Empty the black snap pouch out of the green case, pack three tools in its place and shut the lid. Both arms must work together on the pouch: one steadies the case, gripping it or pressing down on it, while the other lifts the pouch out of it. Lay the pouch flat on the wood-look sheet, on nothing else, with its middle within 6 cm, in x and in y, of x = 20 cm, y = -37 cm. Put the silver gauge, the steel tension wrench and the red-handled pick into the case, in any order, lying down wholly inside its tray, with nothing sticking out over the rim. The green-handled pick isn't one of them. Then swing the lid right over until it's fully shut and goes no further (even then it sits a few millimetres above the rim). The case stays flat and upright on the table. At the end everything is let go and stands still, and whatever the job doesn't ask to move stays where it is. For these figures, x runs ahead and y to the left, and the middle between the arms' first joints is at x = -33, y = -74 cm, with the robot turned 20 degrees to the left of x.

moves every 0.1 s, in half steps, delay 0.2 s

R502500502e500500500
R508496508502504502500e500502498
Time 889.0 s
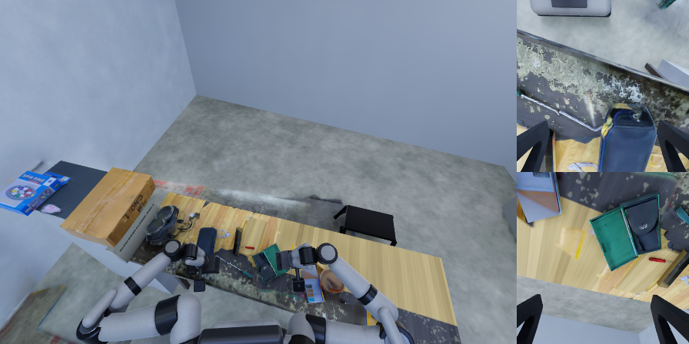C547 R535741343497595530400500493090e599706274 L442763339500600497400500493089e385698279

R513492515502506504500e500502498
R521488523502508506500e502504498
R529482531504512508500e502504498
R534482536506514510500e502506496
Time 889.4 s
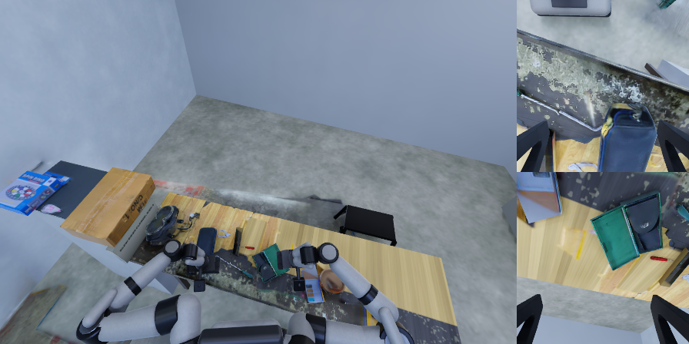C547 R537740345496595530400498495090e599707273 L442763339500600497400500493089e385698279

R540480540505516512500e502508496
R544478544505516514500e502510498
R550476548505518516500e502512498
R554476549507520518500e502516498
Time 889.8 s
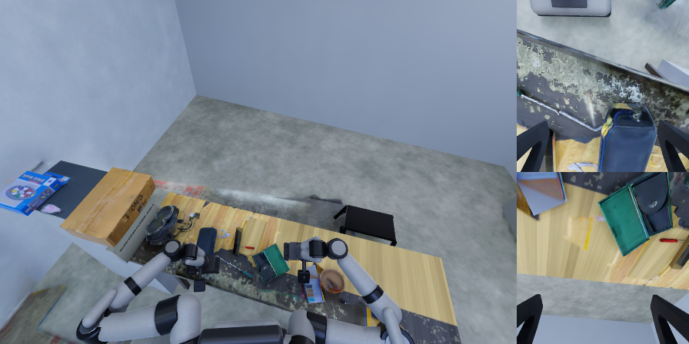C547 R544738352492594532401490505090e600709273 L442763339500600497400500493089e385698279

R558474551507520520500e500518500
R558480549505520522500e500520504
R558484551507520522500e500522506
R554488549507518524500e498524508
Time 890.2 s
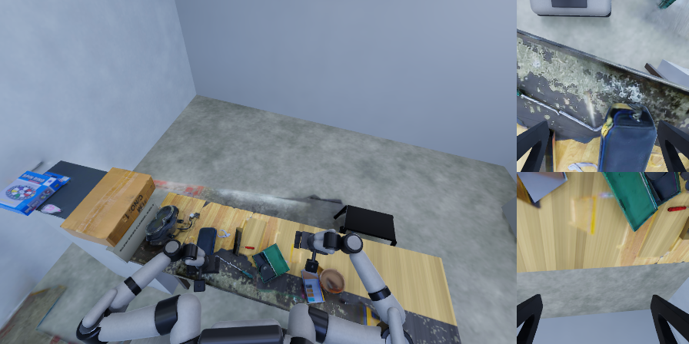C547 R555735361483592535405476519090e600712273 L442763339500600497400500493089e385698279

R550496548505516526500e495526514
R544502548503516528500e493528520
R532506548503514528500e491528524
R520512547501510528500e489528530
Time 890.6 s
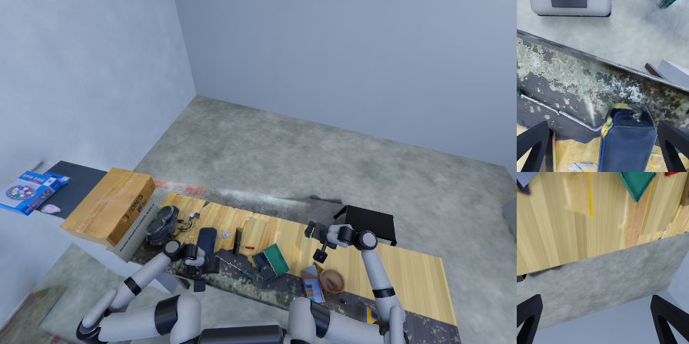C547 R564736371471588539414459529090e599717276 L442763339500600497400500493089e385698279

R504520546499506528500e486528537
R488524547499502528500e482526541
R470526547499498528500e480522547
R452530546497494526500e476518553
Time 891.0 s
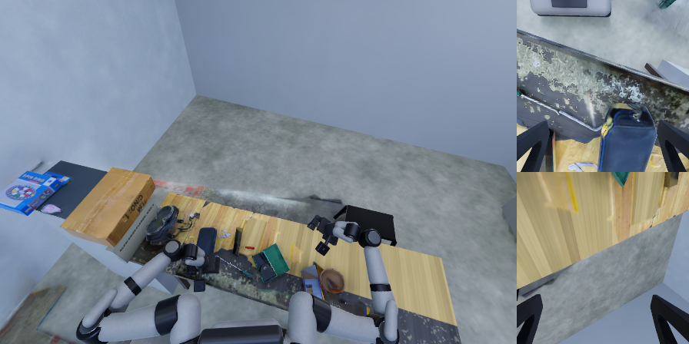C547 R565741378458583538423446534090e597722281 L442763339500600497400500493089e385698279

R432530541495488522500e471514559
R414530536493484520500e467510563
R400526531493480516500e465502564
R389524523493476512500e461496566
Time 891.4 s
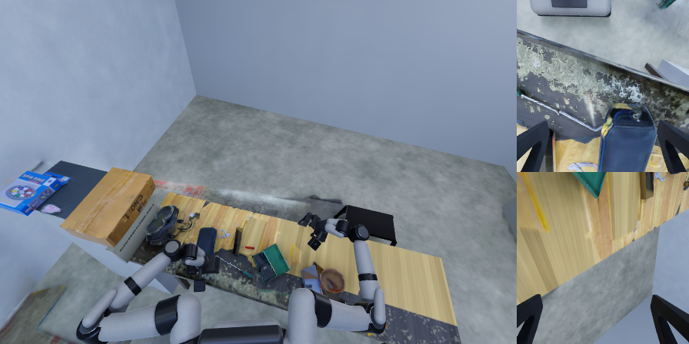C547 R551751386441575528432434532090e591725293 L442763339500600497400500493089e385698279

R379520514494474510500e459490566
R374520504494470506500e455484566
R374522490494468500500e451478566
R377520480494466494500e449472562
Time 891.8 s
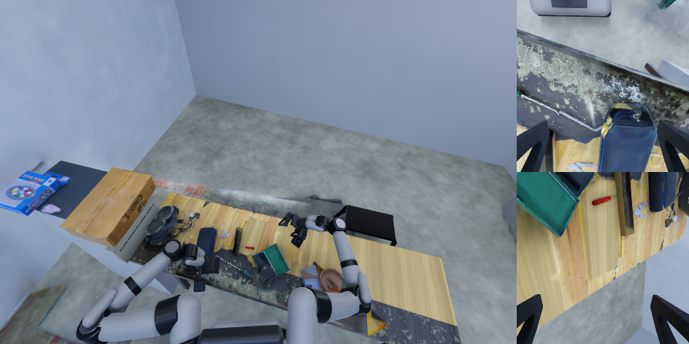C547 R526759388433573510430432524090e583724306 L442763339500600497400500493089e385698279

R387522471494464490500e447466560
R399522465497462486500e445462556
R414524460499464482500e446460550
R428526457501464480500e448456544
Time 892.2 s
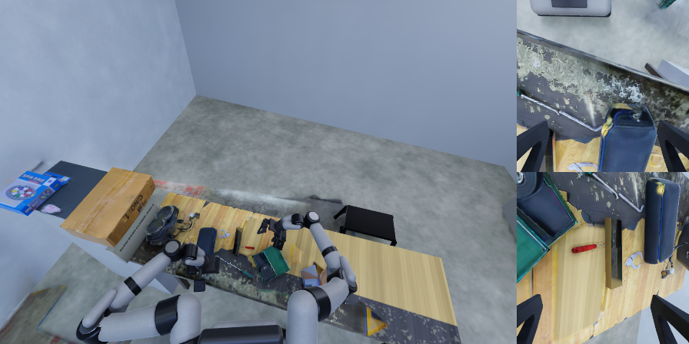C547 R503766380439578489421439508090e573718317 L442763339500600497400500493089e385698279

R448530456501464476500e446454540
R466530460501466474500e446454534
R480526465503470472500e449454528
R495526472505472470500e453454522
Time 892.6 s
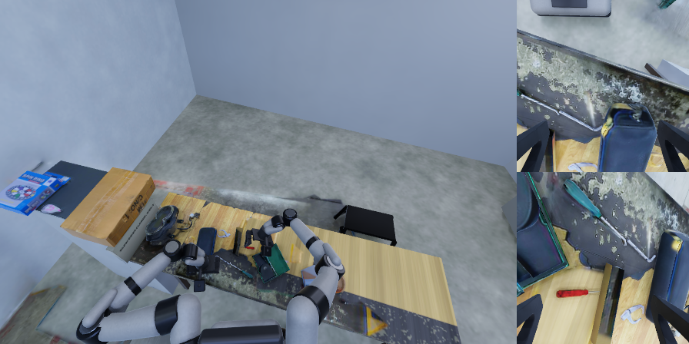C547 R492774369458587474412454487090e562709325 L442763339500600497400500493089e385698279

R509524478507472470500e455456518
R519520485507474470500e457460516
R524514491507478472500e459462512
R528510497507482474500e464466508
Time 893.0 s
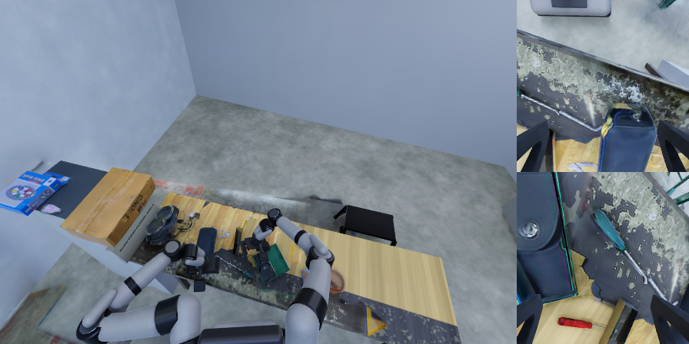C547 R493780363483594471409474467090e554701329 L442763339500600497400500493089e385698279

R532508503507484476500e468470507
R530504507507486478500e470474505
R528502507505488482500e474478503
R522498507505490484500e480482501
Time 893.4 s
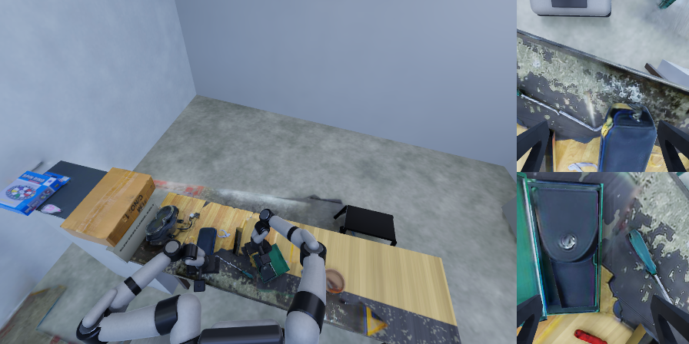C547 R500783362504597475411492456090e547695331 L442763339500600497400500493089e385698279

R518498507505494488500e486488501
R512498505502496494500e492492500
R508500504e496498500
R506500504
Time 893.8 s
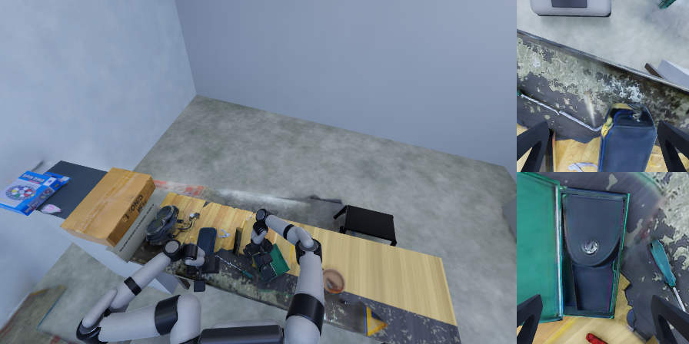C547 R503782363512597477413499451090e544692331 L442763339500600497400500493089e385698279

R502502502
hold
hold
hold
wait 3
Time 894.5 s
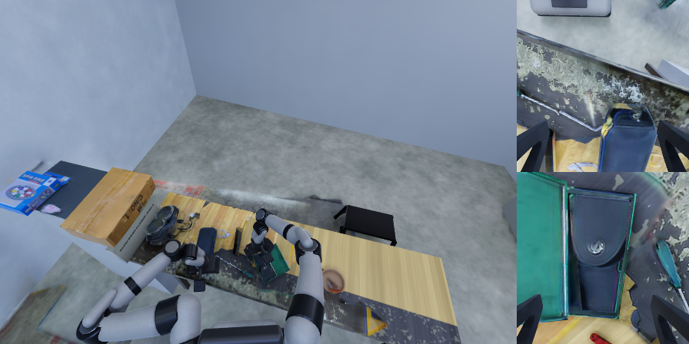C547 R503782364513597478413500451090e544692331 L442763339500600497400500493089e385698280

hold
L502502502e500500502
L510504508502500498500e502504504
L519510517506498494500e504510508
L531510531512498491500e505512512
L542518536513500489500e509514520
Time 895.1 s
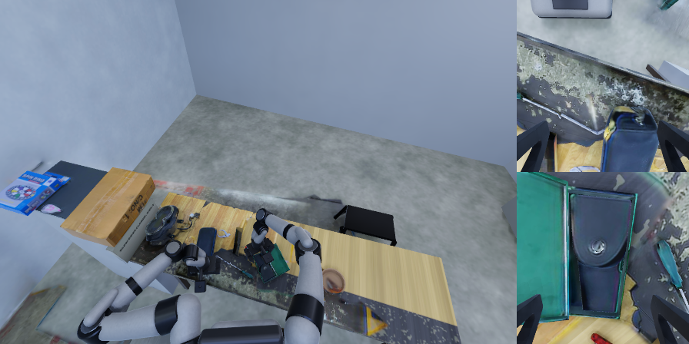C547 R504782364513597478413500451090e544692331 L444765340501600499400501493089e386699281

L554518541517502489500e513516527
L564514547521506487500e517514533
L576514544523512487500e520512537
L586518540525516489500e526510543
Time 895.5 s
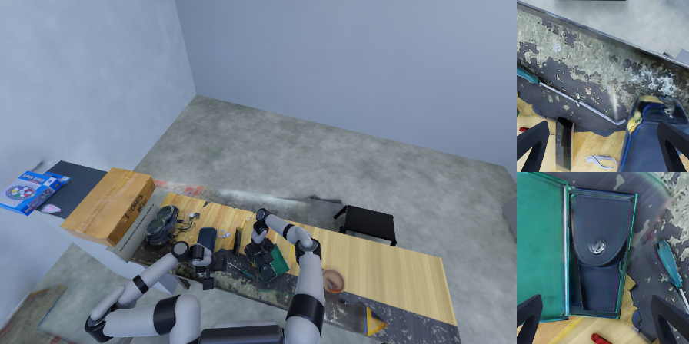C547 R504782364513597478413500451090e544692331 L454769347510599509401510496089e388702285

L599514535527522489500e530504547
L601512527529528489500e534498550
L601510517528534491500e536494550
L602510503528540493500e540488550
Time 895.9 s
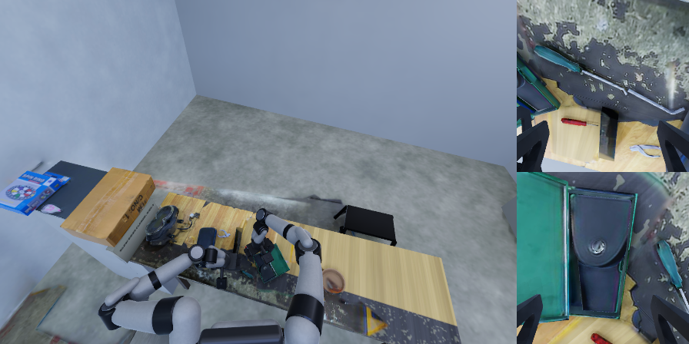C547 R504782364513597478413500451090e544692331 L472775352519595523402517513089e393703293

L598512493528546495500e542484550
L591512480528548497500e542480546
L577516472526548499500e540476542
L564518461524550501500e540474538
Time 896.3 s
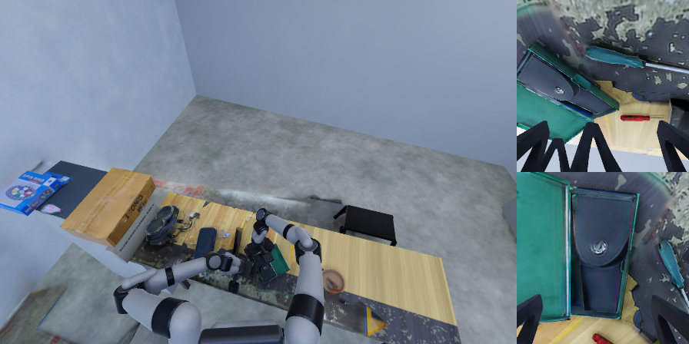C547 R504782364513597478413501451089e544692331 L491779350531589533412514545089e401701302

L550518462522548503500e537474532
L536516464518542505500e533476526
L525514469514536505500e527478521
L515512475508528502500e521484515
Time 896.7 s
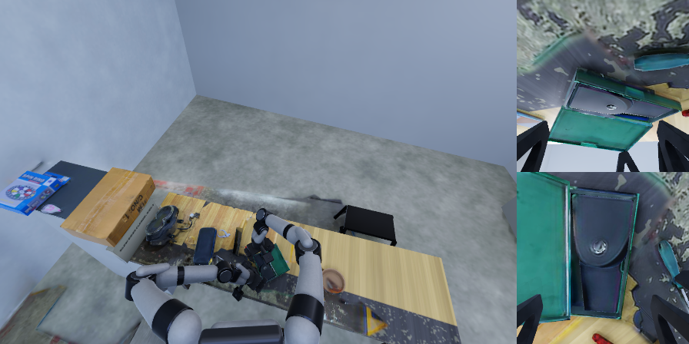C547 R504782364513597478413501451089e544692331 L501784341540585533431505573089e407696308

L507508486506516502500e512490509
L504502496504506500500e506496504
hold
hold
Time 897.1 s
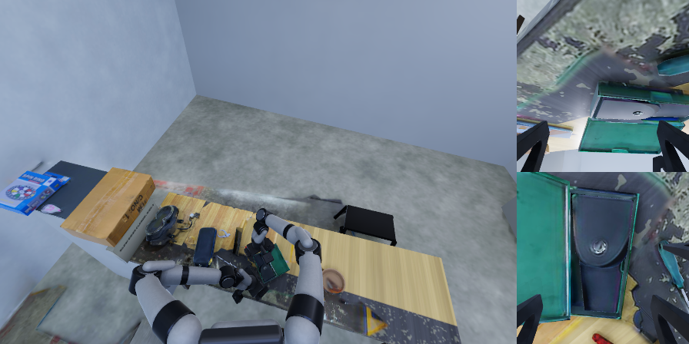C547 R504782364513597478413501451089e544692331 L503785337543585531441501581089e410694311

hold
hold
R498504504500502500480 L508506506500502500460
R494508508500502502480 L514510511500502500460
R492510508498502502490 L519510513500502500460
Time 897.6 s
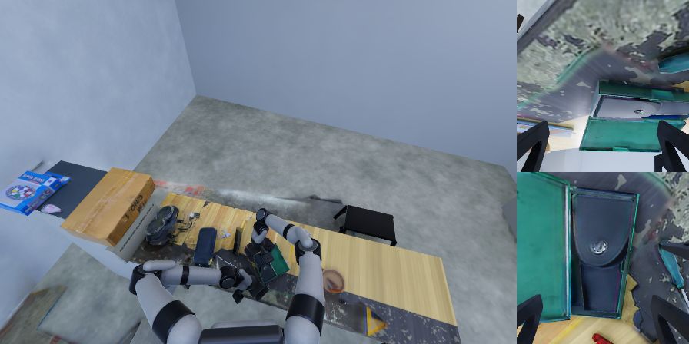C547 R504783364513597478413501451080e543692331 L503786337544585531442500581075e411694311

R494512506 L519508513500502500460
R496510506498500502500 L516506511500502500462
R494510508498502504480 L510508504498500500478
R496510510498502504480 L506510502
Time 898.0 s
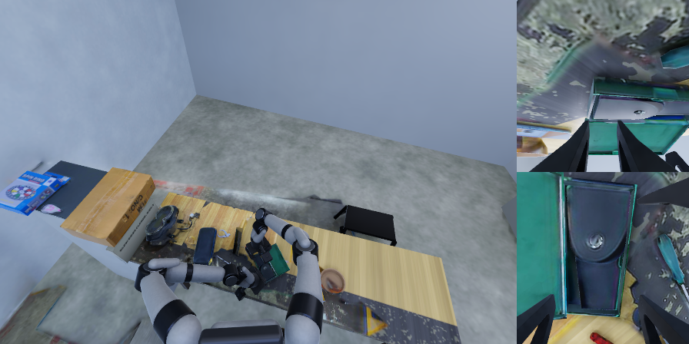C547 R502784365512597477413499451069e541695332 L506787340543584531443499582002e414696314

R496512508498502502489 L504512502
R494512506e484504501 L504510500
R494510504e486500501 L504506500
R496508504500500502484 L502504500
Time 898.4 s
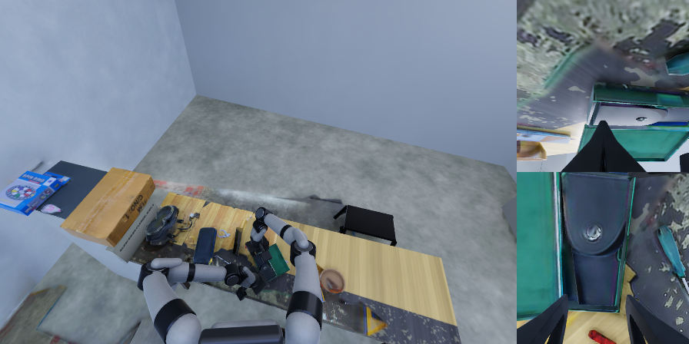C547 R500786367509596475412496453047e540697332 L507790340543585531443500582000e414698314

R500510504500500502484
R500510504498502502491
R502510504e486502501
R498508504e486500501
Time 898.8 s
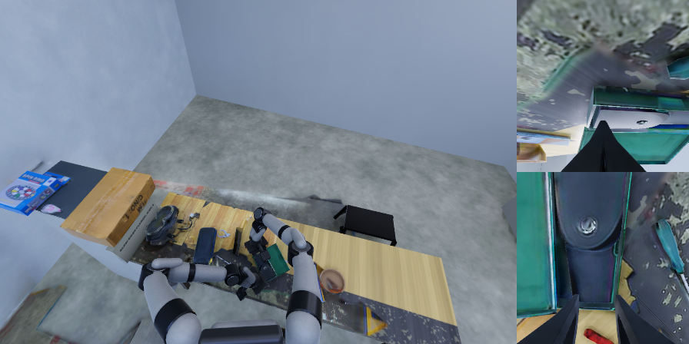C547 R500787368508596475412495453030e537698333 L507790341543585531443499582000e415698314

R498508504
R500506506500502500500
R500508504
R500510500
